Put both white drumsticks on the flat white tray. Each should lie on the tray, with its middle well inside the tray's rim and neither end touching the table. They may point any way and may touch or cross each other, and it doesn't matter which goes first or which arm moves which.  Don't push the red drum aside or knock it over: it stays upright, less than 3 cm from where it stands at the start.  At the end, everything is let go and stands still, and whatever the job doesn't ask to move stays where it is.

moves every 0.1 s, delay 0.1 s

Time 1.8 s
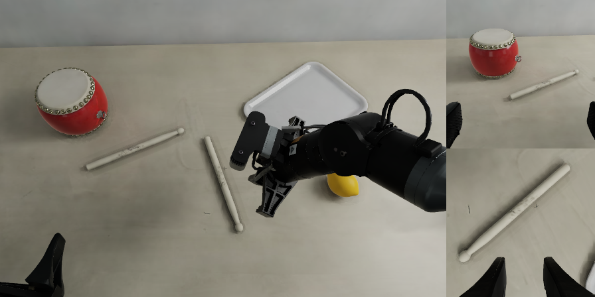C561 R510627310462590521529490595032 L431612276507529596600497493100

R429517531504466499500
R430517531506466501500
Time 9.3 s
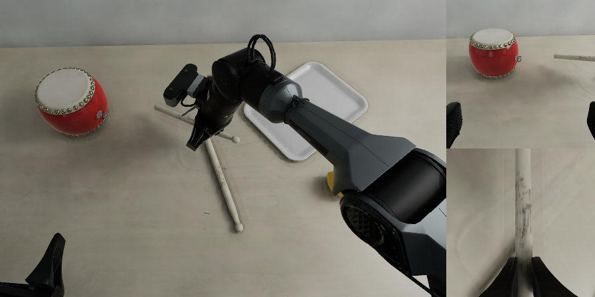C561 R495639339478595521560497580013 L431612276507529596600497493100

R537493513501534500490
R537494514502534501490
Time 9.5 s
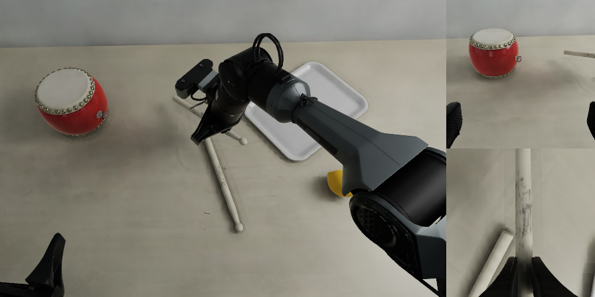C561 R501639340483596524574496567013 L431612276507529596600497493100

R537494514503534502490
R537494515504534502490
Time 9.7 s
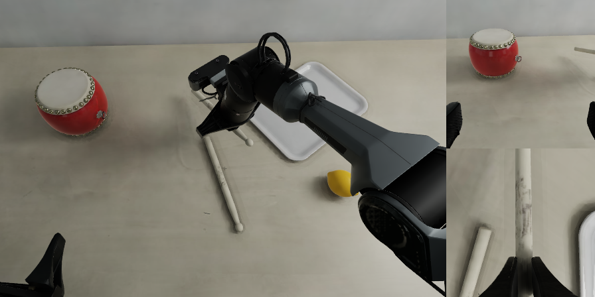C561 R507639341489596527586496551013 L431612276507529596600497493100

R536494515505533502490
R536495515506533503490
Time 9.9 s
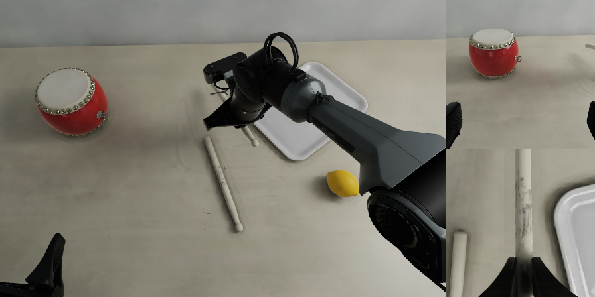C561 R513639343494595530594495533013 L431612276507529596600497493100

R537496515506533503490
R537497516507533504490
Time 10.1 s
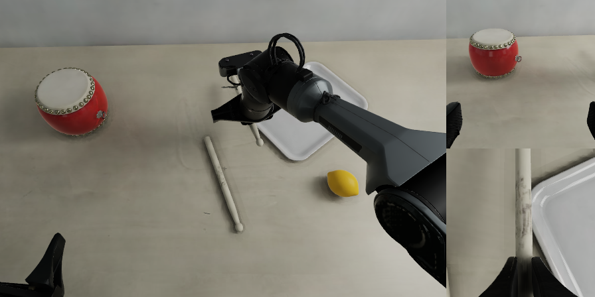C561 R519639344499594533599495515013 L431612276507529596600497493100

R537497517508533504490
R537498517509533505490
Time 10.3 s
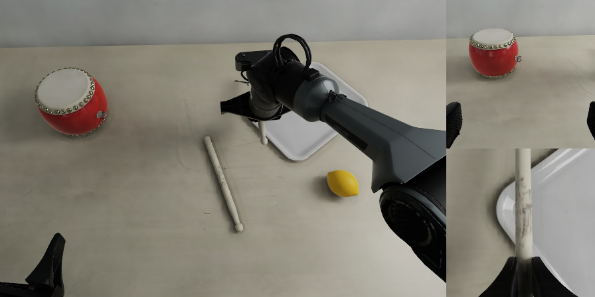C561 R524640346505593535600497495013 L431612276507529596600497493100

R537499518509532505490
R537501519510532505490
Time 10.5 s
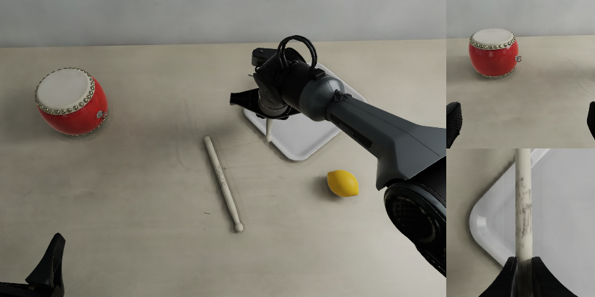C561 R530640348510592538597499476013 L431612276507529596600497493100

R537504519510531505490
R534510518509528504490
